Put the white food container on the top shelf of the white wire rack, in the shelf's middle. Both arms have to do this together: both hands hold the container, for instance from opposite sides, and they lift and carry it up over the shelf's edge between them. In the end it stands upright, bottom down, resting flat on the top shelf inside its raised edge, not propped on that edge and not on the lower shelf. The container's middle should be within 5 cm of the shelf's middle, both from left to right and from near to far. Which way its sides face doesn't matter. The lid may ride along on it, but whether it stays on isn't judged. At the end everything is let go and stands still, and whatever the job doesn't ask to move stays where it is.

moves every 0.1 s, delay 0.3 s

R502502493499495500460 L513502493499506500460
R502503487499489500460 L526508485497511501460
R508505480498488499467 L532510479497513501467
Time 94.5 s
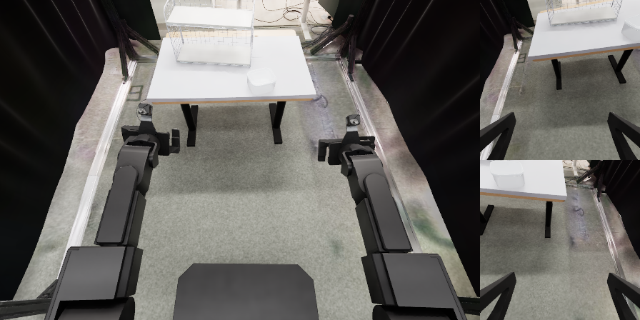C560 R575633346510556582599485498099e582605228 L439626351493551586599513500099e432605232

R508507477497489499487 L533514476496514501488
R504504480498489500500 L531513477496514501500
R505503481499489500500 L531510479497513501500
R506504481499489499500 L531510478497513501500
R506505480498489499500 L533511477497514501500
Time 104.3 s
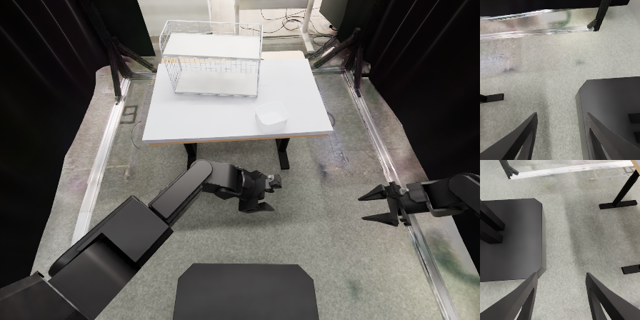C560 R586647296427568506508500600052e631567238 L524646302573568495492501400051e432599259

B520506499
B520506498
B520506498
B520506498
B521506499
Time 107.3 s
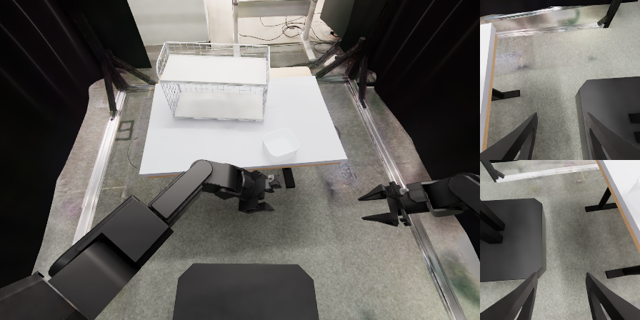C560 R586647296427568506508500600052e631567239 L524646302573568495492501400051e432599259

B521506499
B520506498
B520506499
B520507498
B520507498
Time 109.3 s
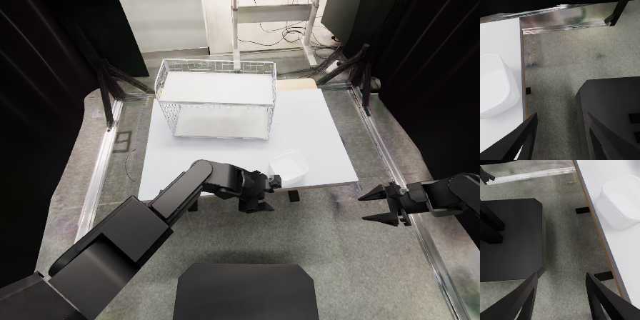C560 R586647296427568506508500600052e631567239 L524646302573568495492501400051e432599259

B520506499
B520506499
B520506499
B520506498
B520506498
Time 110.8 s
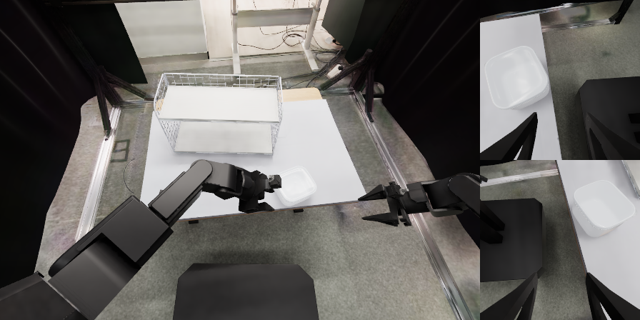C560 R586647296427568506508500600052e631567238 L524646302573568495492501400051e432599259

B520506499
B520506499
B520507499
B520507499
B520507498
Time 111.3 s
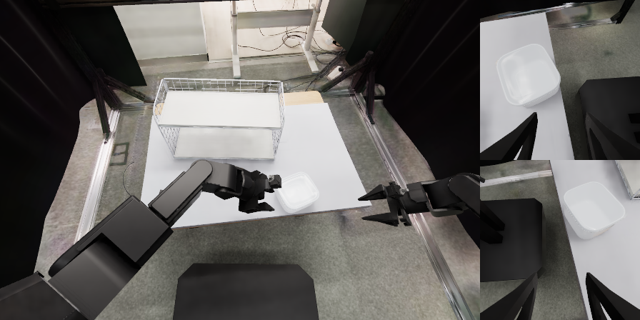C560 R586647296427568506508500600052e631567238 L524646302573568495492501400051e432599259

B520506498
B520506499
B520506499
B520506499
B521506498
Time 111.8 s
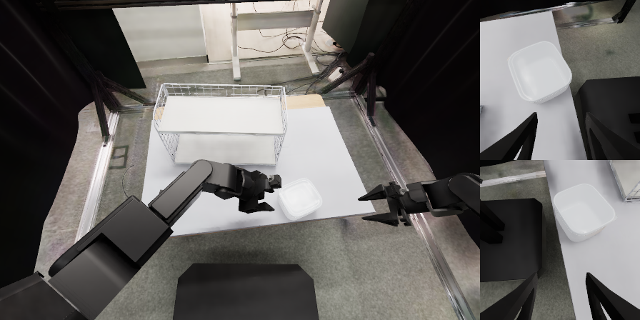C560 R586647296427568506508500600052e631567238 L524646302573568495492501400051e432599259

B521506498
B521506499
B520506499
B520507499
B520507499
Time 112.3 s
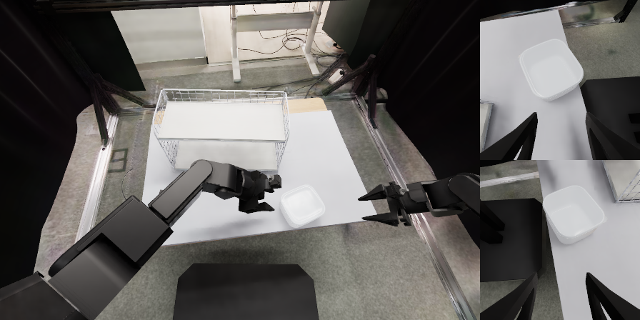C560 R586647296427568506508500600052e631567238 L524646302573568495492501400051e432599259

B520507499
B520506498
B515505498
B510503499
B506502500
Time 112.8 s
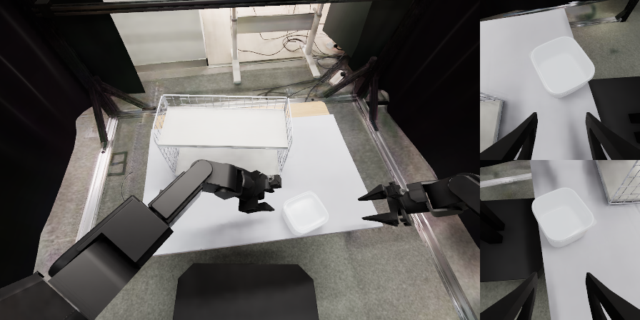C560 R586647296427568506508500600052e631567238 L524646302573568495492501400051e432599258

hold
hold
hold
hold
R493513498 L504512499500502500500
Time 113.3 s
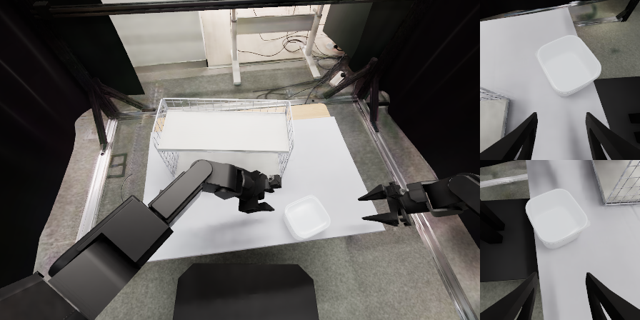C560 R586647296427568506508500600052e631567239 L524646302573568495492501400051e432599259

R486526496500502500500 L509525497500503500500
R485525493 L508523496498503501500
R483526490498502501500 L511521496499503501500
R488531488498503499500 L511524500500503501500
R488533485497503499500 L512526497499504501500
R485528486497502500500 L510523497499503502500
R493517489 L505512498
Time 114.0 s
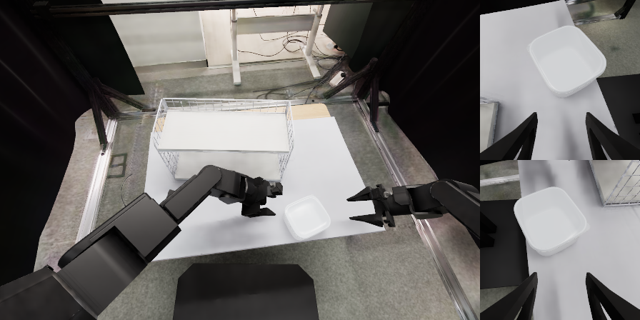C560 R580655298427568510511497599052e627573239 L527656301573567493489501401051e436598262

R496515491 L504510499
R496516491 L505509500501501500500
R493516490 L506511499
R492513492 L506508499
R495512493 L505506500
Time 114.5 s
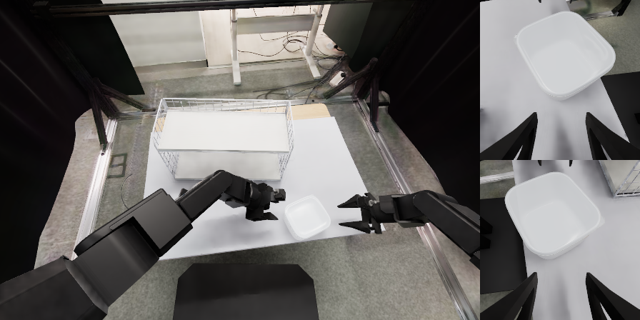C560 R576665296428569512514498599052e622578239 L530665300573568490486500401051e441597266

R496511493 L505505501
R496510494 L505506501500502500500
R495510494 L505506500
R496509495 L504504501
R497505496 L503502500
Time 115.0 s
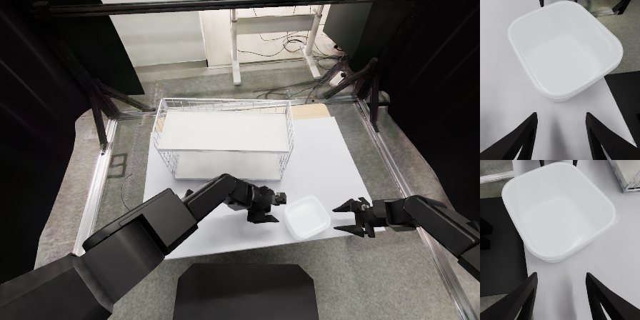C560 R574668294428569511514499599052e620580240 L531669299573568490486500401051e444597267

R499503497 L503500501
R499503497 L504498501
R499503497 L504498501
R499503496 L504498501
R499501497 L503498501
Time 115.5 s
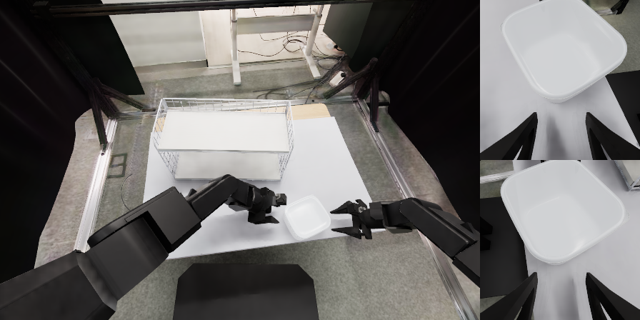C560 R573670294428569511514499599052e619581240 L531671299573568489485499401051e445596269

hold
hold
hold
R491500500500502500500 L508500500
R482500500 L516500499500502500500
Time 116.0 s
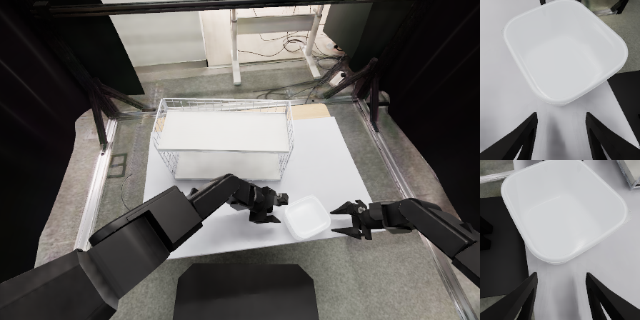C560 R573671293428569511514500599052e619582240 L532670300573568489485500401051e447596269

R477497501500502503500 L519498497
R481496502 L516498498
R488496504 L509501498
R488496503 L508502497
R487495503 L509498497
R487493502501500503500 L509496496
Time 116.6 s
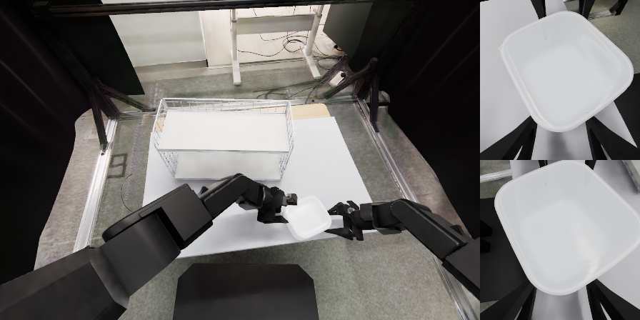C560 R567672293430571511516500599052e617584239 L539670299573568488483500401051e451596271

R487487501501500504500 L509489496
R487481502501500504500 L508483496
R487469503502500504500 L507469498500499496500
R486459506503499504500 L505459499500498495500
R480449507503498504500 L500448499501498494500
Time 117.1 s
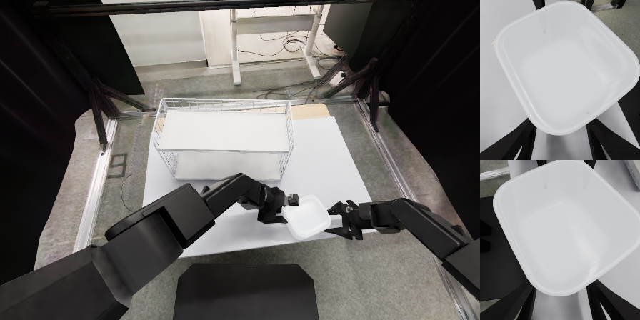C560 R567671293431572510516502599052e617584238 L538670299569572487482500402051e451596270

R476442509503497503500 L496442501501498495500
R469439512505496505500 L489440503502497494500e473505480
R465441513505495505500 L486441503503496494500e474503481
R458445512504495505500 L478446502503497495500
R454449513504495505500 L474449502502497495500
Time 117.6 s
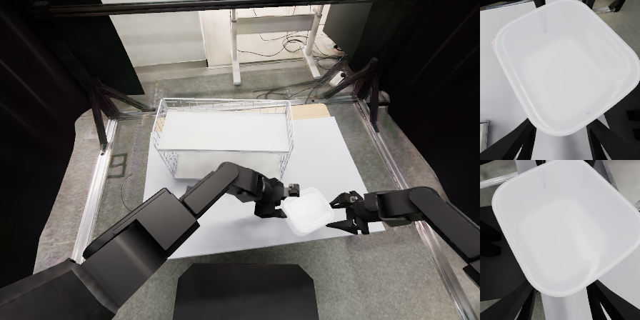C560 R562651295432573508515503599052e620582233 L533650300569571489486498401051e441598263

R449450515504494505500 L469453506502496496500
R448450517505494505500e491502528 L468455507503496496500
R444455515505494505500e489502531 L464460506502497497500
R442458511504494505500 L462464504502498497500
R445463510503495505500 L464471505502499498500
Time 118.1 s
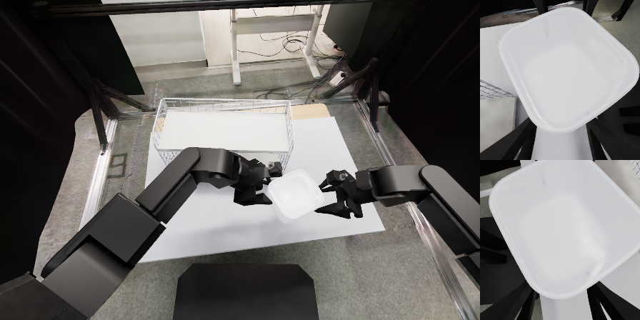C560 R546632300431572505510503599052e616584237 L517629304571570494493499400051e426597258

R450466510503496505500 L469475505
R456470509503497505500 L475478505502501498500
R468476505503497506500 L488484501502501498500
R471478503503497505500 L490487500502501498500
R471480503502498504500 L491486499501502497500
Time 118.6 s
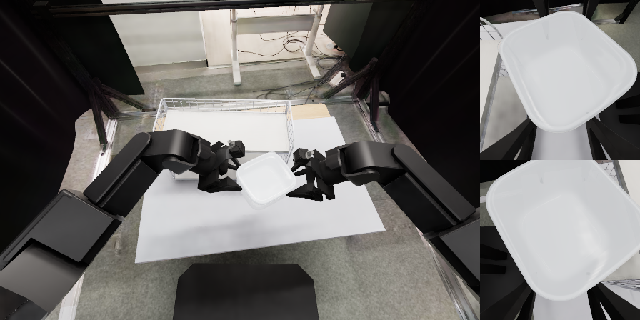C560 R527621305431573503507502600052e611586248 L498618307571570497497499400051e412590257

R467478504503497505500 L486486501501502497500
R471478505503497506500 L490487501502501497500
R477480503503497505500 L495490499501501497500
R479482502502498505500 L497491498
R479482501502498505500 L498492498
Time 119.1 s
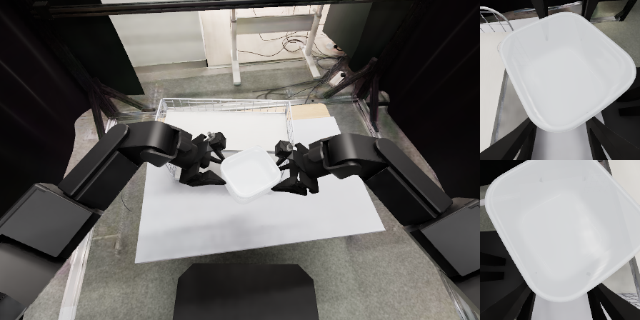C560 R519619307431572503507502600052e605588252 L490615309571570498496500400052e406586257

R479482502502498505500 L498492499
R479481502502498505500 L498492499
R479481502502498505500 L497492499
R480482502502497505500 L499492498
R483483502502497505500 L502493498
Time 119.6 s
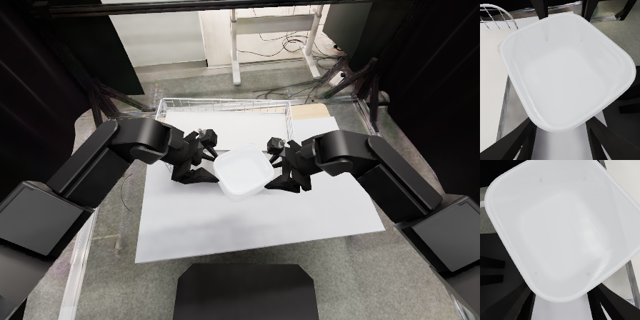C560 R516618307431572503507502600052e603589254 L487614310571570498496500400052e403584257

R486484501502498505500 L504494497
R487485501502498505500 L505495497500501497500
R487485500502498505500 L505495496500501497500
R487485500502498505500 L505495496
R487485500502498505500 L505495496
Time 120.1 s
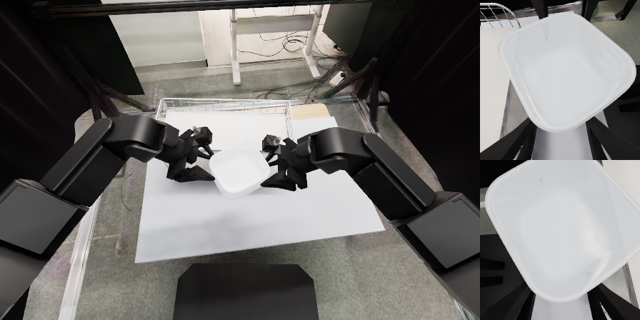C560 R514617308431572503507502600052e601589257 L485613310571570498496501400052e402583259

R487485500502498505500 L505495497
R487485500502498505500 L505495497
R485485510502498505500 L503495506
R482485520502498505500 L500495515
R480485532502499504500 L499495528
R481487537502499503500 L499496533
R483490531501499503500 L502498527
R483491531501498503500 L502499527
R482492533501498503500 L501501529
R481491538 L501498534e512484532
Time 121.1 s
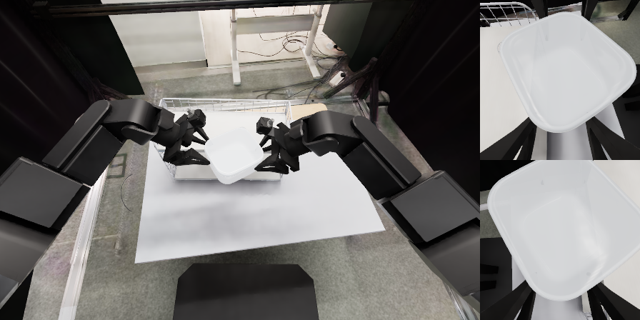C560 R510615321429571504507501600052e596587267 L481612324572570499496502400052e404579267

R481489539 L501497535499500497500e512482532
R480491537 L499499533
R482493535 L501501531
R486491523 L506498519498500496500
R487493520 L508499516499500495500e506484518
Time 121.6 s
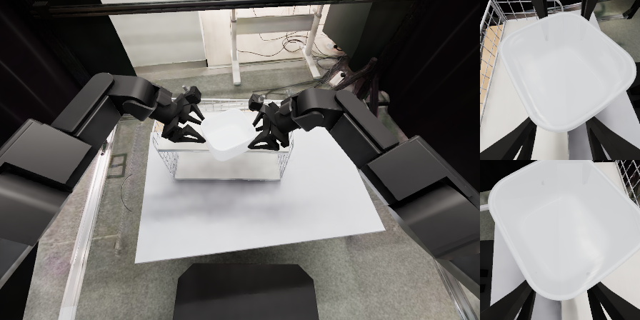C560 R505616338429570503505500600052e588582279 L476613340570571498495502400052e408572279

R486497519 L506502515500501496500e504478520
R483495519 L502502515
R484490513501499503500 L502500509
R487494507 L507505502
R491499503 L509509499e503490508
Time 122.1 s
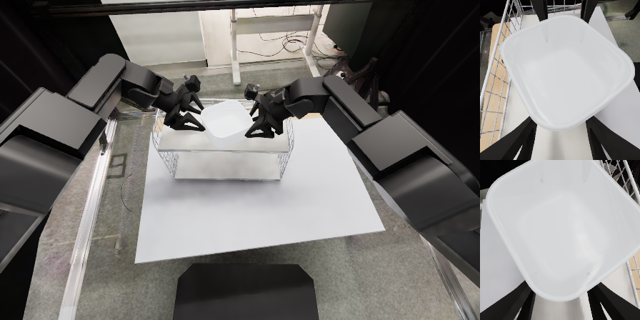C560 R503619348429570504506501600052e582577287 L475615350572569498496501400052e413565288

R490499503 L510508499e503488509
R488495503501498503500 L506504499
R487492503502498502500 L506502499
R488495501 L507504497
R489498500 L508505497
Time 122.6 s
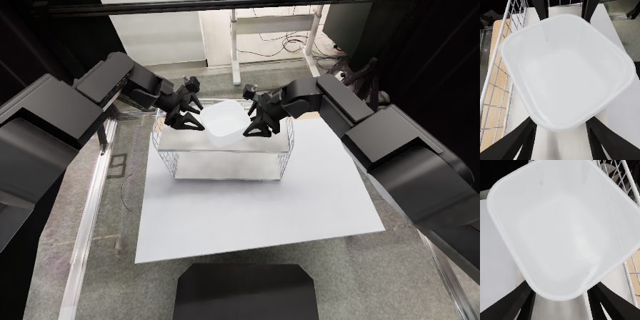C560 R503622350429570504507502600052e580575290 L475618352572569498496500400052e413560292

R489500500 L509505497e504493506
R490499500 L511501497e503493506
R490498499 L510499496500503499500
R490498498 L511498496500502498500
R490498498 L511498496500502498500
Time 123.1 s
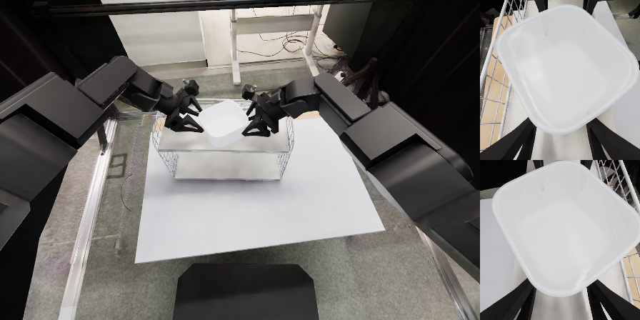C560 R502622351428569504506500600052e579574291 L473621353572570498497500400052e413558293

R490498498 L511498496500502498500
R491498498 L511498496500502498500
R490497498 L511498496500502498500
R491498498 L511498496500502498500
R496498499 L505498498500502498500
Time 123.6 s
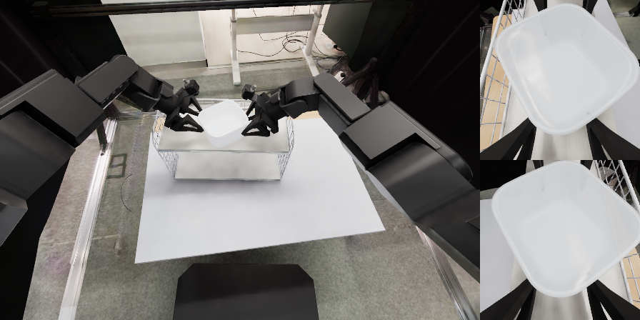C560 R502623351428569504506500600052e579574291 L473621353571570498497500400052e413556294

R502499501 L497499500500502498500
R512494501500499500513 L487495500499502499513
R524490501500500499513 L478490501499501500513
R530470500501501501540 L470473499500499501540
R533454497501501501537 L463460494500498501536
R521446485503501502524 L472448484503499498522e455485473
R511449472502500501506 L485447474503500498505e455481470
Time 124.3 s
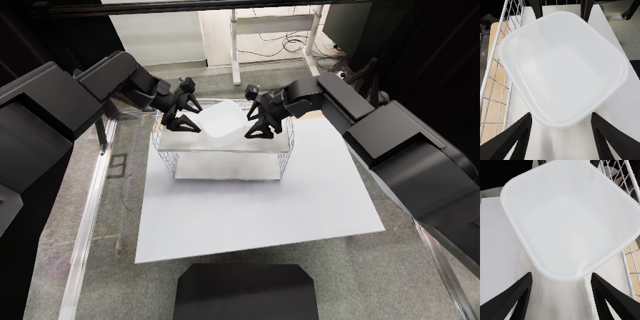C560 R508619349429570501504502600077e583573289 L469618351572570494494497400077e410553294

R503471475503497501500 L488475476502503503500
R502489490504497501500 L496494487501503502500
R501499497 L504502495
R502500498 L505499497
R502501498 L504500497
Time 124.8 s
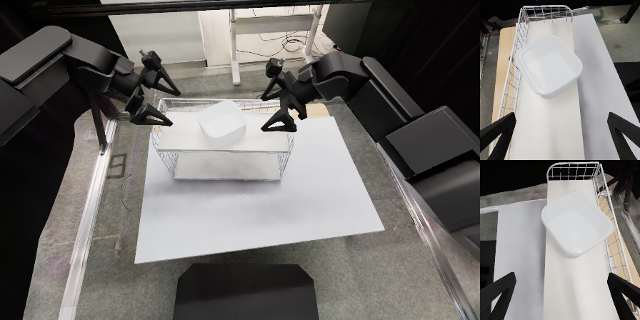C560 R514600343427569503504500600099e594574284 L459599345573568497496501400098e395547286

R502500498 L503500497
L502500497
L501499499
hold
hold
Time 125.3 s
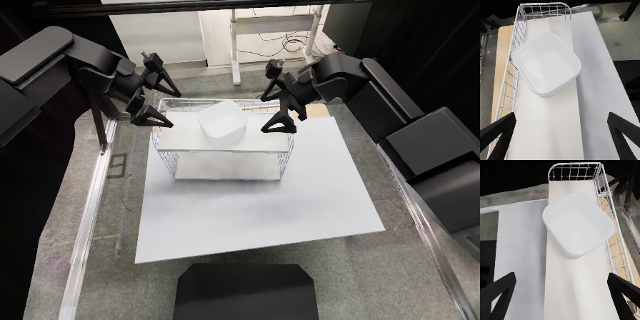C560 R514600342427568503504500600099e594574283 L460599345573568497495501400098e396547286

hold
hold
hold
hold
hold
hold
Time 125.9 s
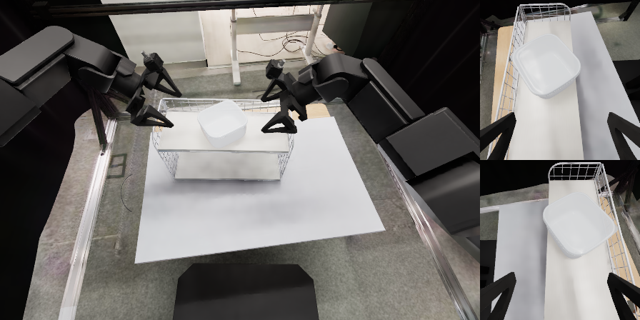C560 R514600342427568503504500600099e594574283 L460599345573568497495501400098e396547286

hold
hold
hold
hold
hold
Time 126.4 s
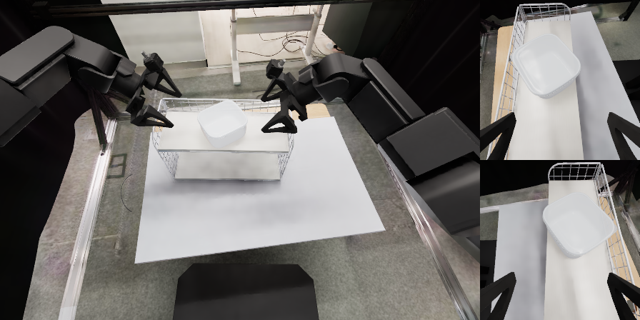C560 R514600342427568503504500600099e594574283 L460599345573568497495501400098e396547286

hold
hold
hold
hold
hold
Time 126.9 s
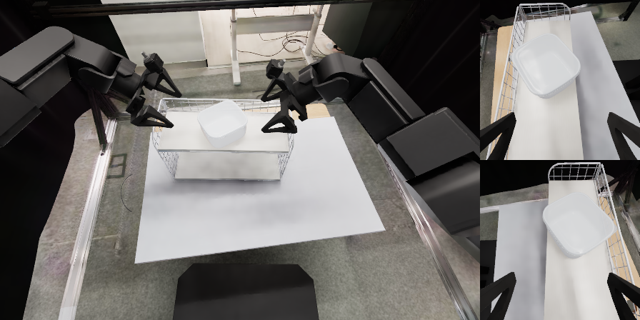C560 R514600342427568503504500600099e594574283 L460599345573568497495501400098e396547286

done
